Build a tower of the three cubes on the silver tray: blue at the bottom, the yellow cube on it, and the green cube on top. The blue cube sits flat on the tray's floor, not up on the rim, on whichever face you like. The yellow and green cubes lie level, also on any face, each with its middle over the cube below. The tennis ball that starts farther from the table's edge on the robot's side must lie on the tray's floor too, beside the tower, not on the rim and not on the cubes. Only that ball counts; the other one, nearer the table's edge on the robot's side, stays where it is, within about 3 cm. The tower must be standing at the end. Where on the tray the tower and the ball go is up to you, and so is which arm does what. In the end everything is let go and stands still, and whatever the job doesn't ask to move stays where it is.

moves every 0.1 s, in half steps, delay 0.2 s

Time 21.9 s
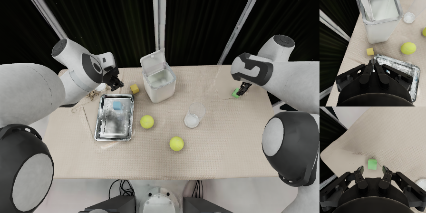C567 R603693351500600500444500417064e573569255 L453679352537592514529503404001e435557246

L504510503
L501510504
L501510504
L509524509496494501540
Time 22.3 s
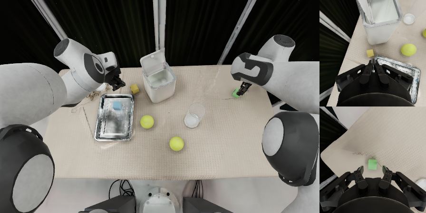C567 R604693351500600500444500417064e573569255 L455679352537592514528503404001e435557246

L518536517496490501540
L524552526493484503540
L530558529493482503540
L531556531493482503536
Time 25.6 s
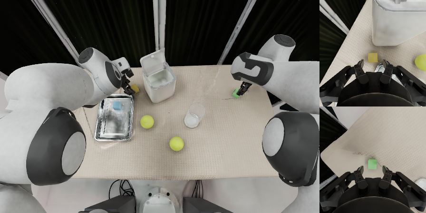C567 R603693351500600500444500417064e573569254 L461699358532594514545498411064e441568259

L517524509504492499500
L515516508502492498500
L515514508502494498500
L515514508
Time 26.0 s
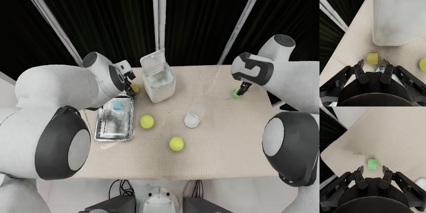C567 R603693351500600500444500417064e573569254 L463703358531594515547499412064e442570261

L513514510
L511512508
L509510508
L509506508
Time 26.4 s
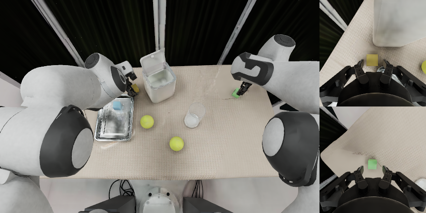C567 R603693351500600500444500417064e573569254 L463705358531594515548498412064e442572261

L509502508
L509500508
L509500506
L508500503505498497460
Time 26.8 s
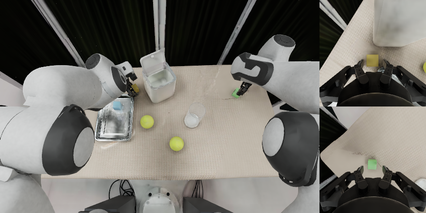C567 R603693351500600500444500417064e573569254 L464706359531594515548499412064e442572262

L504502501502500498460
L500502500502500498460
L494500499500502500460
L494498499500502500467
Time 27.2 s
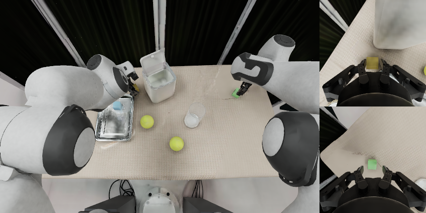C567 R603693351500600500444500417064e573569254 L465706359531594517550499413032e442573262

L494498497500502500467
L496498497500504500467
hold
hold
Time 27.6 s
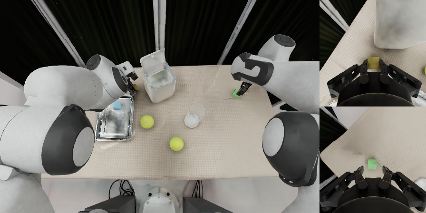C567 R603693351500600500444500417064e573569254 L465706360531593517550499413032e442573262

L503498496
L503498496
L503498496
L503498496
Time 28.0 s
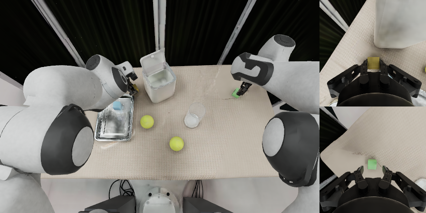C567 R603693351500600500444500417064e573569254 L465706359532593517549499413032e442572262

L501498496
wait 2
L500490498
L500482498
L500462498
L500444500
L487408490500510502490
L473378477500522502490
L445370453499532504490
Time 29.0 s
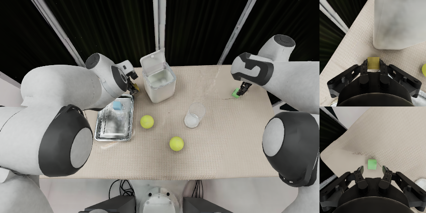C567 R603693351500600500444500417064e573569254 L466702360533593516547499412032e441570260

L420372428501540504490
L407404412501540506490
L406434404499536506490
L414458405499534506490
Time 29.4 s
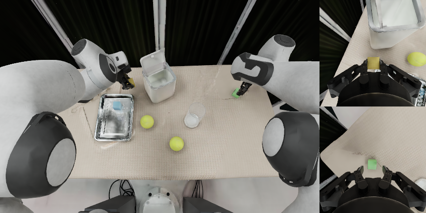C567 R603693351500600500444500417064e573569254 L459684356537592511530499405032e437561252

L421486410499532506490
L428502418499530506490
L435510427499526506490
L443510438499522506490
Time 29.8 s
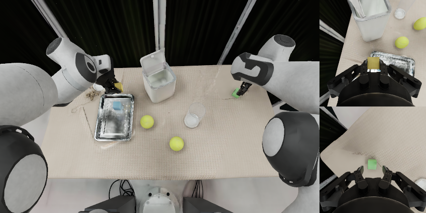C567 R603693351500600500444500417064e573569254 L447679344538592505514500401032e433555244

L457514453499518506490
L468516462499514506490
L476518472499510506490
L479518476499508506490
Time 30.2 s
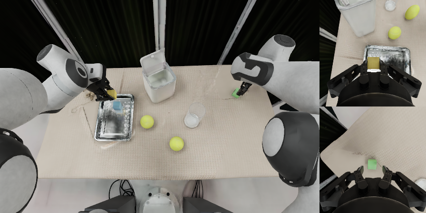C567 R603693351500600500444500417064e573569254 L441683338539592502504500400032e431554243

L481518481499506506490
L480520485499506506490
L480522489499506506490
L477524490499506506490
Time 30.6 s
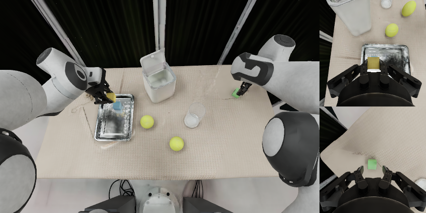C567 R603693351500600500444500417064e573569254 L441685336539592500500500400032e430555243

L479524493499504506490
L481520495499502506490
L483518495499502506490
L484514497499500506490
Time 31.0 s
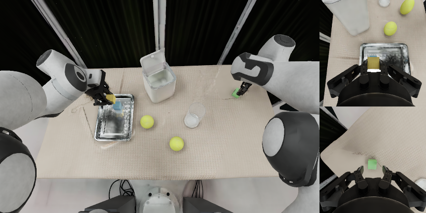C567 R603693351500600500444500417064e573569254 L440686335539592499498500400032e430555243

L484512497501500506490
L484512497501500506490
L484512499501500506490
L484510499499500506490
L488508500
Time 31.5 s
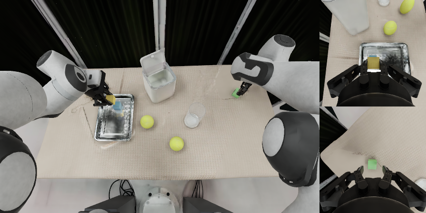C567 R603693351500600500444500417064e573569254 L439687334538592499498500400032e430555243

L494506501
L498502502
hold
hold
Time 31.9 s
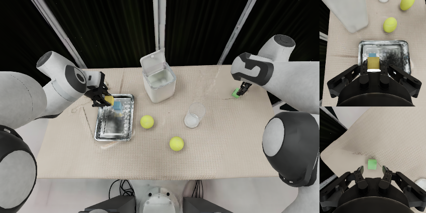C567 R603693351500600500444500417064e573569254 L438688334537593499498500400032e430555244

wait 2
L504498503
L504498503
L504498503
L504498503
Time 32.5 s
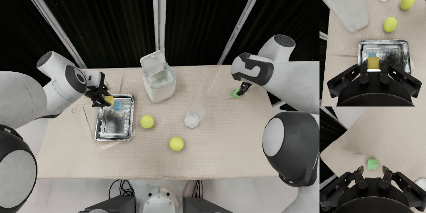C567 R603693351500600500444500417064e573569254 L438688334536593499498499400032e430555244

hold
hold
hold
hold
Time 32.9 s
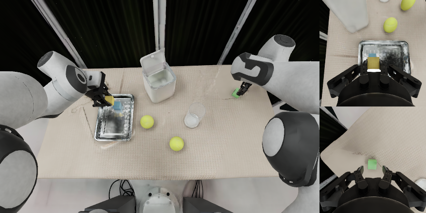C567 R603693351500600500444500417064e573569254 L438688334536593498498499400032e430555244

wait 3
R500520502500502500500 L506506501
R499542504500506500500 L512510502502502500490
R497562506500508500500 L520520503
R496578510498510500500 L526528504
R498574512498510500500 L526536502
R500564514500508500500 L526542502
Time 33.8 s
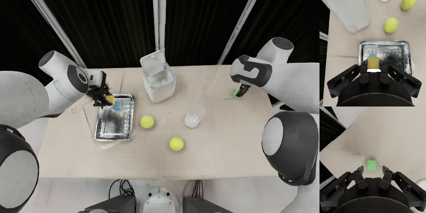C567 R603697350500600500443500418064e573571256 L440689335535593499497500400032e430556245

R501544518500508500500 L520536501
R501528520500508500500 L518526503
R501516520500506500500 L514516504
R500512522500506500500 L513508506
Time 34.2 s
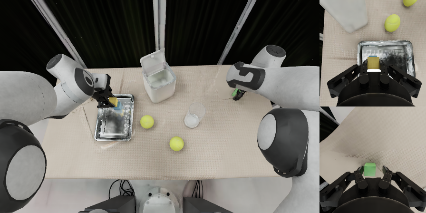C567 R603705349500600499442500418064e573574258 L441694334534594498496499400032e431557247

R501512520500506500500 L513504506
R499512518500506500500 L513504506
R499514518500506500460 L513504506
R499514516500504500460 L513506506
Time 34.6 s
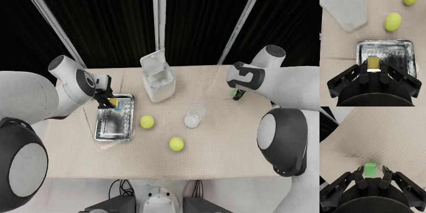C567 R603704350500600500442500419064e573574259 L442694334534594498496499400032e431558248

R498512512500504502460 L510506504
R499506508500502502460 L504506503
R500500502500502502468 L500504502
R500500498498500502468 L498502502
